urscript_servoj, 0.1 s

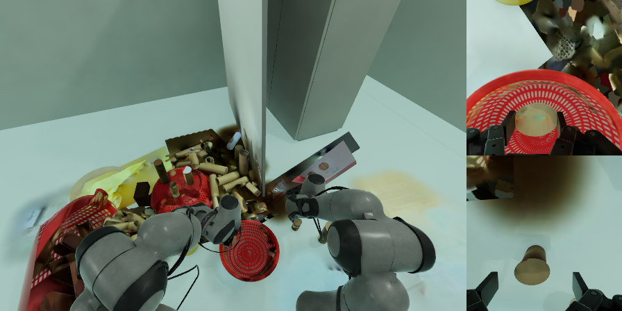R joints -21 6 17 -143 -5 149 -25, 471 -337 107, 1 -1 -100, 41 -91 2, 88. L joints -9 -1 -30 -148 -1 148 -109, 350 26 128, 2 -1 -100, 94 -33 2, 53. Camera -78 8 1180, 69 1 -73, 0 -100 -1
servoj([-0.3695, 0.1109, 0.2943, -2.4994, -0.0867, 2.6090, -0.4421]) # right
rq_move(0) # right
servoj([-0.1514, -0.0220, -0.5248, -2.5856, -0.0231, 2.5842, -1.9051]) # left
rq_move(101) # left

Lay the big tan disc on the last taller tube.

servoj([-0.3760, 0.0568, 0.3056, -2.5132, -0.0303, 2.5554, -0.4887]) # right
servoj([-0.1322, -0.1315, -0.4844, -2.5734, -0.1064, 2.4513, -1.7620]) # left
rq_move(215) # left
